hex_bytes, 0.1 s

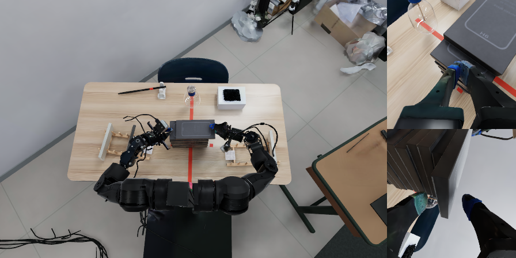R 79 1039 368, -91 23 35, -26 -97 -2, 49. L -120 1037 357, 65 56 52, 62 1 -79, 0. Camera 1210, -1 94 33, 100 1 0

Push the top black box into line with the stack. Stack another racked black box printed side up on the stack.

7D27ED7937FF7F97FC7CF87A7F97C28028077F9FFF
